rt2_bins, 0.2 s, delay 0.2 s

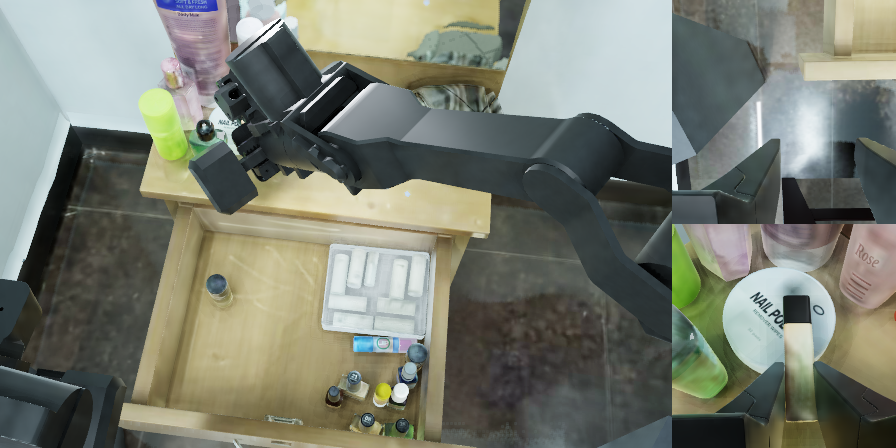R 322 77 39, 44 49 -75, 75 -67 1, 10. L 2 201 100, 14 1 -99, 0 -100 -1, 32. Camera -75 -60 684, 43 6 -90, 14 -99 0

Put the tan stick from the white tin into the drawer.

0 108 119 145 123 133 119 247 128 128 128 128 128 128 157
